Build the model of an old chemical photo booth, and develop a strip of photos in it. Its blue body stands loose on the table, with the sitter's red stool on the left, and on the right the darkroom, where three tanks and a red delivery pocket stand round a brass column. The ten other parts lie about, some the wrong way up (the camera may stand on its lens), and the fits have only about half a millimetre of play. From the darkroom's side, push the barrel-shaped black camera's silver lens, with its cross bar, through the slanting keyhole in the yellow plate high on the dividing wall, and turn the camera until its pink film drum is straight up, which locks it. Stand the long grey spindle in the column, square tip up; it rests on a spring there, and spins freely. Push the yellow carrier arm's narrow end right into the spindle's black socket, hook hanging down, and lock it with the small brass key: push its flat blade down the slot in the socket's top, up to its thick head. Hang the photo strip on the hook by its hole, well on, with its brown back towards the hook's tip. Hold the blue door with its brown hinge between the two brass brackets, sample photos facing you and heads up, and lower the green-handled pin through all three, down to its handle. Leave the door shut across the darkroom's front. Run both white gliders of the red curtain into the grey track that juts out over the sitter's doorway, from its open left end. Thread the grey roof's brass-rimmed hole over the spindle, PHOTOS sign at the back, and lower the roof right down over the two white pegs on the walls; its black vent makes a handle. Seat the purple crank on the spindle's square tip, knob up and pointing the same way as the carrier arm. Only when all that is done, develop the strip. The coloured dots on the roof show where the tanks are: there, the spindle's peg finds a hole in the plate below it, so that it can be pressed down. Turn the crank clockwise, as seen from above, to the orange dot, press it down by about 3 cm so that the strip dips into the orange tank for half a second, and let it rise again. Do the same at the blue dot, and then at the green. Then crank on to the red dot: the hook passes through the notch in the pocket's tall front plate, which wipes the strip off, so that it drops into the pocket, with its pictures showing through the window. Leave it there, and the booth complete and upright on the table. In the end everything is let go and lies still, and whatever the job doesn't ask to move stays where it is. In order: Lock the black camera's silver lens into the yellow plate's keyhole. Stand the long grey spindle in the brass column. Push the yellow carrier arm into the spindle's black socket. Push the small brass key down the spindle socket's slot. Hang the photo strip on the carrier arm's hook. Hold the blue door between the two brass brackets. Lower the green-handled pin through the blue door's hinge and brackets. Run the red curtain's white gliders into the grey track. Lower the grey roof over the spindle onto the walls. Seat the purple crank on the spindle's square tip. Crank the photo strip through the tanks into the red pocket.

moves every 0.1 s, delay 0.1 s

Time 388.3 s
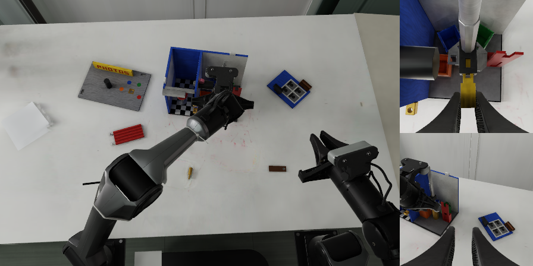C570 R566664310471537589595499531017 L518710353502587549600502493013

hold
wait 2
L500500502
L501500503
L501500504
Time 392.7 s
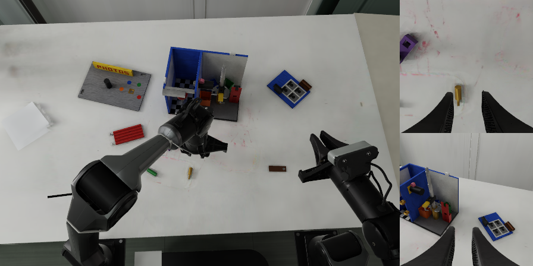C570 R566664310471537589595499531017 L500721316500600494599499483027

L491505486494500502500
L491505487494500502500
L492505487495500502500
L491505486494500503500
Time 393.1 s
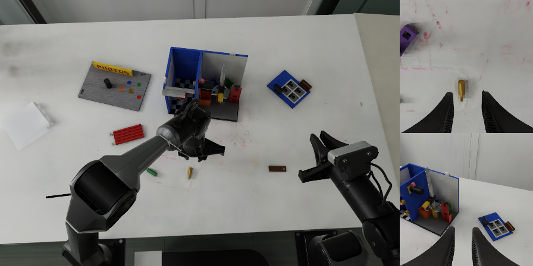C570 R566664310471537589595499531017 L498722314499600490598499483027

L491505486495500503500
L493503489495500502500
L495502491496500501500
L496501492497500501500
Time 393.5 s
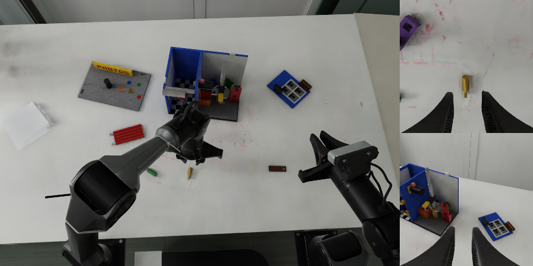C570 R566664310471537589595499531017 L497724312498599488598500482027

L496501492497500501500
L497501493497500501500
L497500493497500501500
L497500494
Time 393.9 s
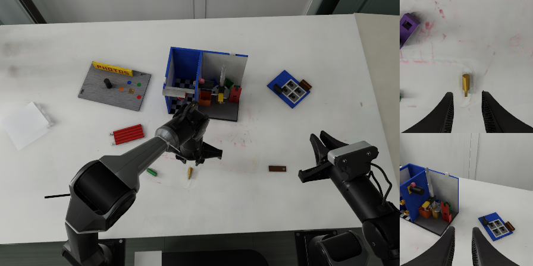C570 R566664310471537589595499531017 L497724311498599487598500482027

L498500496
L499500498
hold
hold
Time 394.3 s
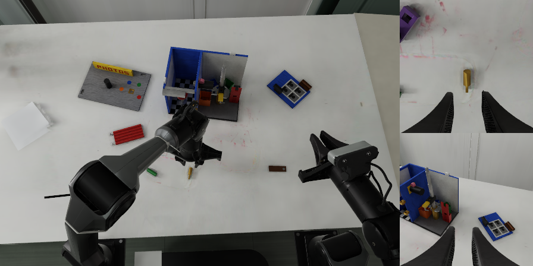C570 R566664310471537589595499531017 L496724310497599485598500482027

hold
L500508500501499500500
L501516500
L501521500
L502524500
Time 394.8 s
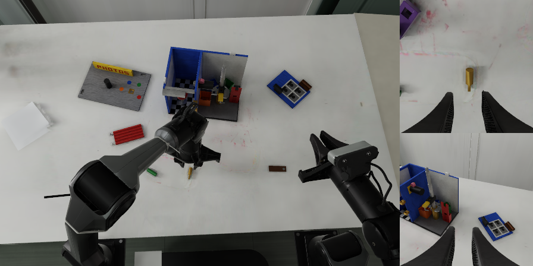C570 R566664310471537589595499531017 L495726309496599484598501483027

L502518500
L502514500
L503512501
L503513501
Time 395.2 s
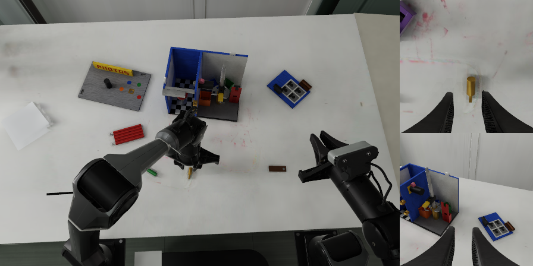C570 R566664310471537589595499531017 L495730309497599485599501483027

L503515500
L503515500
L503514500
L503511500
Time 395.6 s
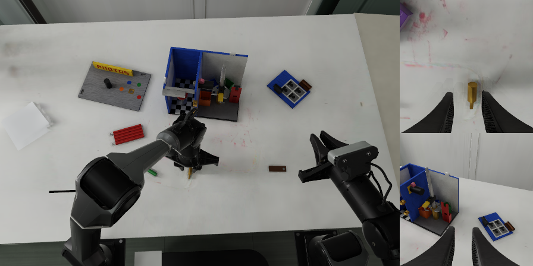C570 R566664310471537589595499531017 L495733309497599485599501484027

L503511499
L502512498
L502511498
L503508499
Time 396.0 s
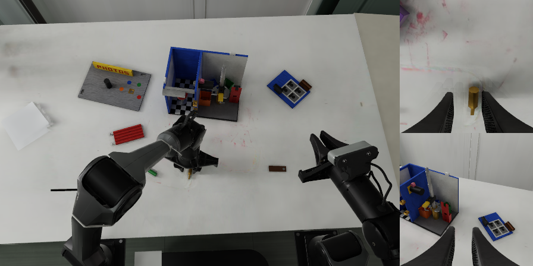C570 R566664310471537589595499531017 L494736308497599485599501484027

L504506500
L504505500
L504504500
L504504500
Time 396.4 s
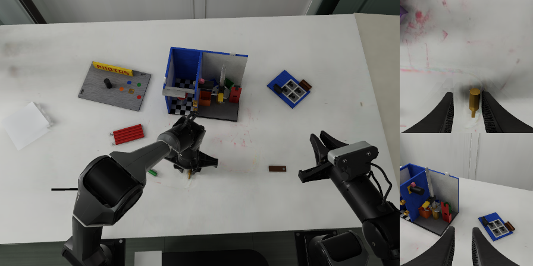C570 R566664310471537589595499531017 L494737308497599485599501484027

L503503500
L502502500
hold
hold
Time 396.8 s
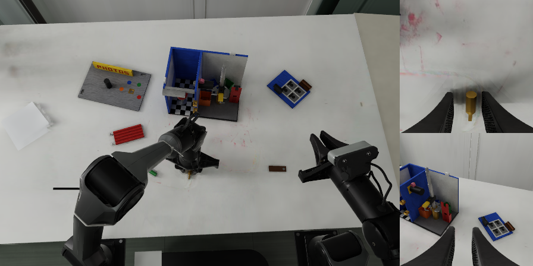C570 R566664310471537589595499531017 L495737308497599485599501484027

hold
hold
L500500500499500501473
L500500500499500501473
L500500501500500500487
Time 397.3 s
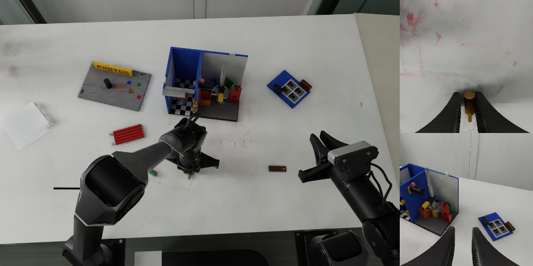C570 R566664310471537589595499531017 L495738308497599485599501484011

L500499501500500500492
L500499501500500500492
L500499500500499500492
L499492500
L497485499500500501492
L503479501501501498492
L510476505503501495492
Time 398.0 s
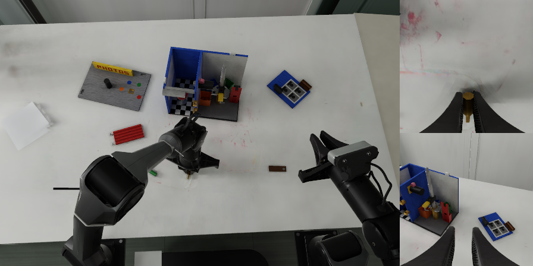C570 R566664310471537589595499531017 L495736308497599485599501483009

L522479510507502489492
L532483513509503485492
L539487515512504481492
L544489519514505479492
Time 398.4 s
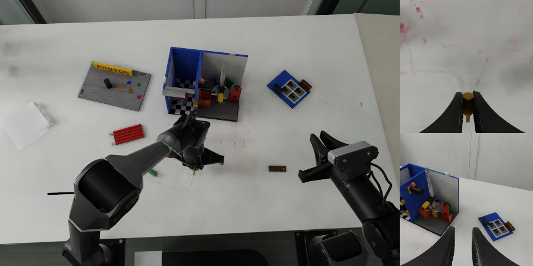C570 R566664310471537589595499531017 L501731310506599490598492481009

L544488521516505479492
L541488520516504480492
L539486521517503481492
L537484522518502481492
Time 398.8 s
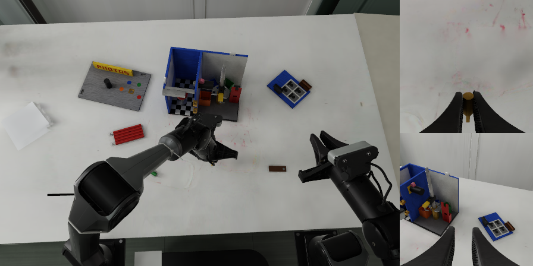C570 R566664310471537589595499531017 L515729317527596506593475474009

L534480524519501482492
L531477526520500483492
L527474527521499485492
L524472528522498486492
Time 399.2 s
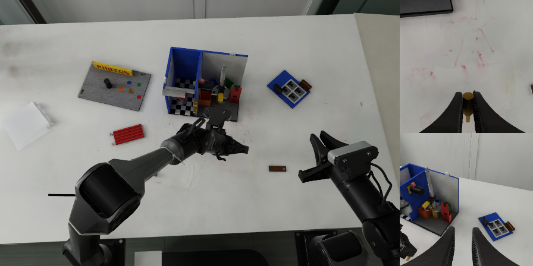C570 R566664310471537589595499531017 L525725325543587524588465467009

L520470529523497487492
L516469530523496488492
L510467530524494489492
L506465530524493491492
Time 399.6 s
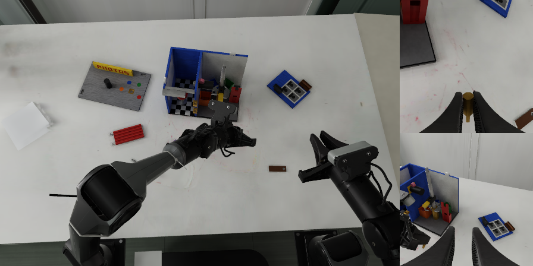C570 R566664310471537589595499531017 L531718334552573544584463461009

L500464529524492493492
L496464529524491494492
L491464528524489496492
L487464527523488497492
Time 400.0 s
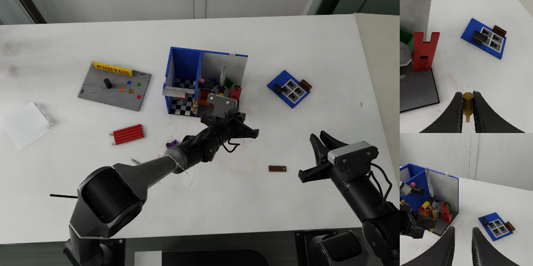C570 R566664310471537589595499531017 L532710343552557564585468459009

L482464525523487499492
L479465523522485500492
L476468521522484501492
L474470520521484503492
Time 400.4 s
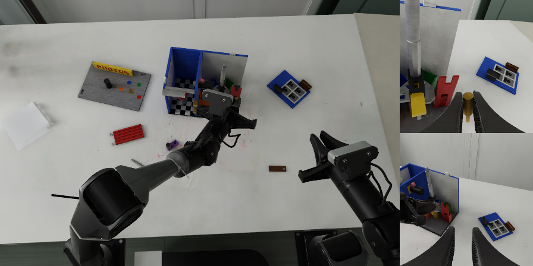C570 R566664310471537589595499531017 L527701350542540582591477464009

L472475519520483505492
L472479517518483506492
L477486517517482507492
L482490518516482507492
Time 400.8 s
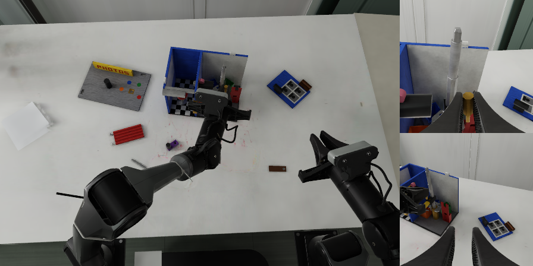C570 R566664310471537589595499531017 L519695356525524594597489478009

L491496516513486506492
L496500512510490505492
L500500508507494503492
L501500504505496501492
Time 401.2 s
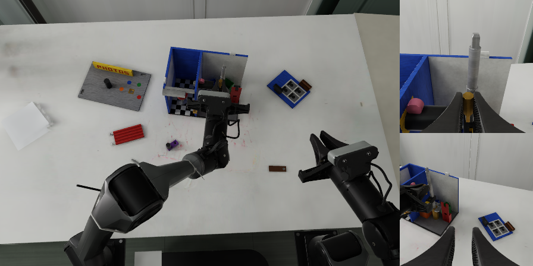C570 R566664310471537589595499531017 L517696361510515598600499490009

L500500502503498500492
L500500500
L500501500
L500501500
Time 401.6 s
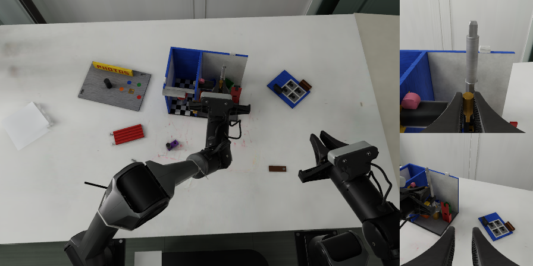C570 R566664310471537589595499531017 L517699361508514599600501492009

L500498500
L500495500
L500492500
L500492500
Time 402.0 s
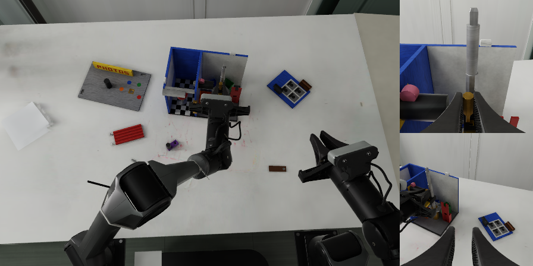C570 R566664310471537589595499531017 L517700361507514599600501493009

L501493500
L501494500
L501496500
L501497500
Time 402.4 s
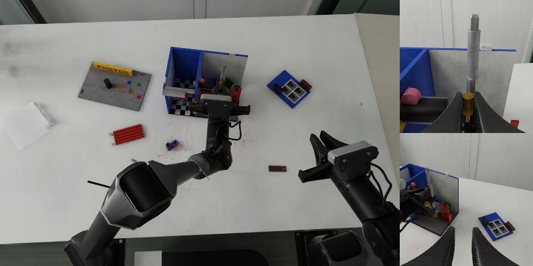C570 R566664310471537589595499531017 L517699361507512599600500493009

L501498500
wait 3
L500500500
L501502499
L502503498
L503504498
L502505499
